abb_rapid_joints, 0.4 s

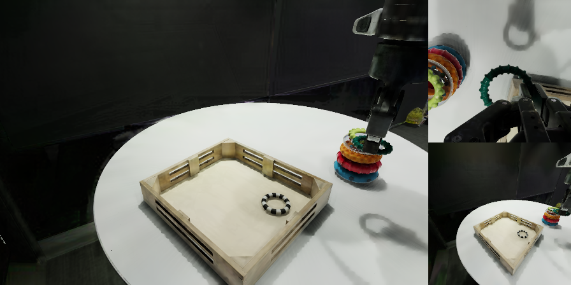R joints 23 -8 -7 -138 -1 131 -5, 459 138 161, 1 3 -100, -38 92 2, 11. Camera 281 549 376, 77 -42 -49, -50 -86 -4
MoveAbsJ [23.3,-7.8,-7.1,-137.6,-0.6,130.6,-5.1], vmax, fine, tool0;
g_MoveTo 11.4;

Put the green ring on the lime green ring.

MoveAbsJ [20.2,-4.0,-10.4,-131.5,-2.4,127.1,-10.8], vmax, fine, tool0;
g_MoveTo 0.3;
